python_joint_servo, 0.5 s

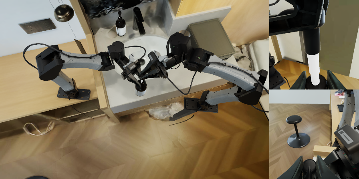R joints 67 76 72 -20 -52 -15, 21 -12 363, -50 83 -24, 86 50 -5, 18. L joints -65 90 51 39 70 0, 15 -9 288, -71 -70 0, -70 71 -1, 26. Camera -237 13 980, 30 1 -95, 8 -100 2
right.servo_j([1.168, 1.322, 1.264, -0.345, -0.903, -0.269])
right.gripper.move(0.018)
left.servo_j([-1.133, 1.569, 0.893, 0.680, 1.230, -0.001])
left.gripper.move(0.026)

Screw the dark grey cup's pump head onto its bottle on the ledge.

right.servo_j([1.159, 1.322, 1.205, -0.295, -0.910, -0.270])
right.gripper.move(0.016)
left.servo_j([-1.133, 1.569, 0.892, 0.680, 1.234, -0.001])
left.gripper.move(0.000)
